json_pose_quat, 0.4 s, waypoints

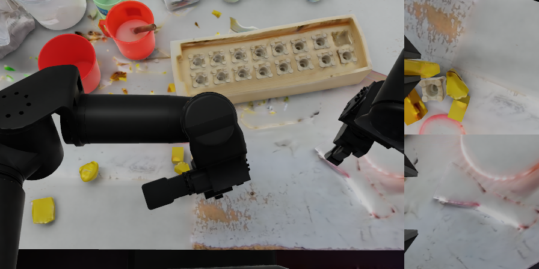R 330 -291 134, -1 -1 -100, -83 55 0, 65. L 267 -16 96, 12 4 -99, 94 32 13, 21. Camera 155 -5 857, 26 1 -97, 0 -100 -1
{"right": {"position": [0.330, -0.291, 0.134], "rotation": [0.004, 0.474, -0.881, 0.001], "gripper": 0.065}, "left": {"position": [0.267, -0.016, 0.096], "rotation": [0.038, 0.580, 0.812, 0.053], "gripper": 0.021}}

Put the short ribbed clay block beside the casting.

{"right": {"position": [0.330, -0.292, 0.134]}, "left": {"position": [0.265, -0.017, 0.072], "rotation": [0.036, 0.579, 0.813, 0.051], "gripper": 0.015}}
